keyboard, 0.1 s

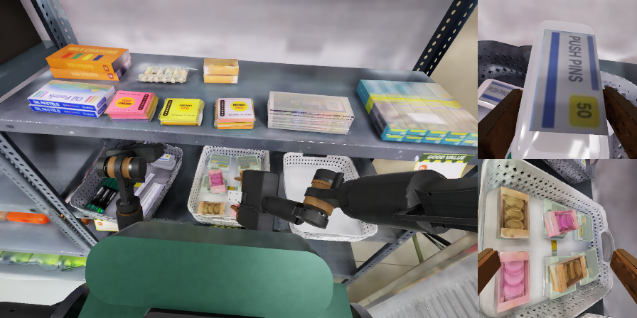R 12 536 379, -47 63 62, 10 -66 74, 71. L -295 575 591, 0 57 82, 99 -9 6, 45. Camera 697, 3 72 69, 100 -4 0

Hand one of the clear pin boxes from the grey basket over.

L> d8 s1 e3 j1 x15
